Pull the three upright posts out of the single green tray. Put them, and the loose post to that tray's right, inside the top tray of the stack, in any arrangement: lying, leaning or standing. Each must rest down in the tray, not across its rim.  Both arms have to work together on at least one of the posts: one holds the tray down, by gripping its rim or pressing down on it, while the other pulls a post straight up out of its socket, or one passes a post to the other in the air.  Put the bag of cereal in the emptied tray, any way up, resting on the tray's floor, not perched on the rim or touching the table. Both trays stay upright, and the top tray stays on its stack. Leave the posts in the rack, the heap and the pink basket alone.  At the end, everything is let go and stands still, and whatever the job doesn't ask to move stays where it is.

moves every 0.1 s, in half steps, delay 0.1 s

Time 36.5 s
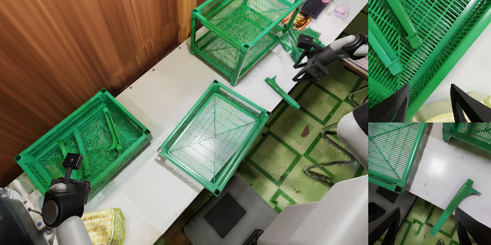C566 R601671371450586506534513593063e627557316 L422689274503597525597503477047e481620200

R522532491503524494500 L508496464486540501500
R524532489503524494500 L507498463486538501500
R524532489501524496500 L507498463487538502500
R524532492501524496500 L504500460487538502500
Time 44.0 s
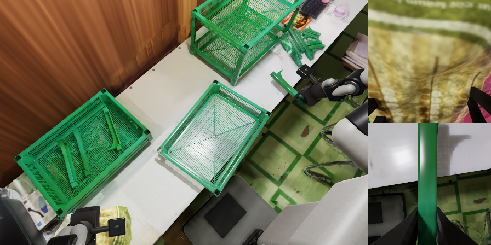C566 R616696367475591533580500560020e635574324 L438683245501600500516500401081e486594184

R503466508 L498470496
R504502498 L500496494
R503502497 L503500497
hold
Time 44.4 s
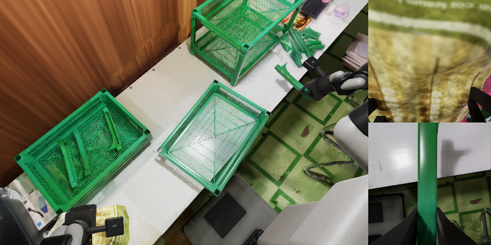C566 R616691368475591534579499561020e631566321 L437678244499600500516500401081e488589183

hold
hold
hold
R497498500500498503490 L507500507500498500490
R496496499502494504490 L515500514
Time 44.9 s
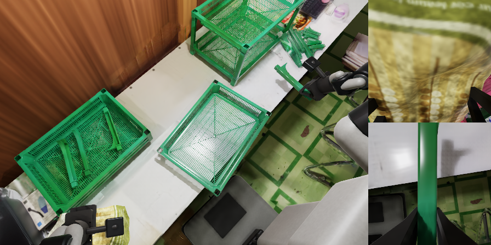C566 R615691368473590534579501561020e631566321 L438679244499600499518500402081e488588183

R489490498505488507490 L534502528501496499490
R483484498507482510490 L547504543501494499490
R479480497509478511490 L555502553501492499490
R474476498510478512490 L556500557503492500490
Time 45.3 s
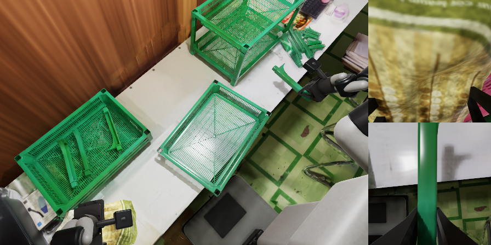C566 R613689367465587534573503568020e632566320 L445680250500600499523499403081e488589183

R474476495509478514490 L552498559503494500490
R474478495508478512490 L551496557501494501490
R476478497509476511490e515498489 L554498560501492501490
R479476500510476512490e515500489 L556498560501494501490
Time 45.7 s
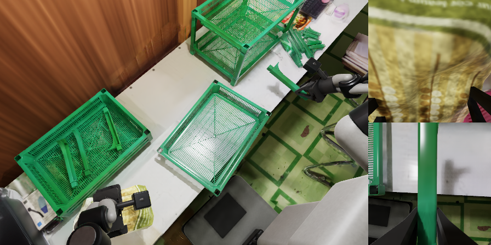C566 R608685365452582532561505579020e632565319 L456681260501600499530499405081e487591184

R474476498511478515490 L552498559503494503490
R471478496509478514490 L549498559503494503490
R476480494508478512490 L551498560503494503490
R477480495510478512490 L552498561503494503490
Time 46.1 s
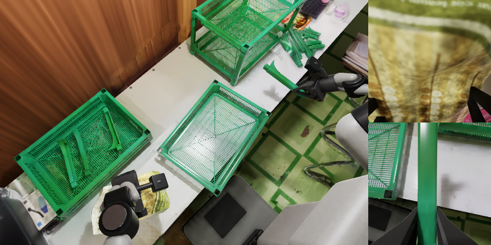C566 R602681364439574528549506587020e634566318 L467682270501600499537499407081e485597188

R477480495510478512490 L555498561503496503490
R477480493509478514490 L554498560503496503490e486528542
R476480494509476514490 L554496563504494501490e486524547
R477480493508476512490 L548490566506494503490
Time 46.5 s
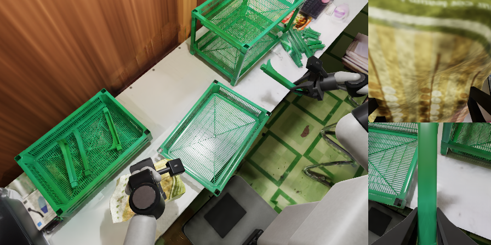C566 R598677363429566523535504594020e636567319 L480685278503600498542497409081e482605195

R476480494509478514490 L540488569506492505490
R476480494509478514490 L549494562503494503490
R474480493509478514490 L558500561501496501490
R474480493509476514490 L551496563503494503490e495516571
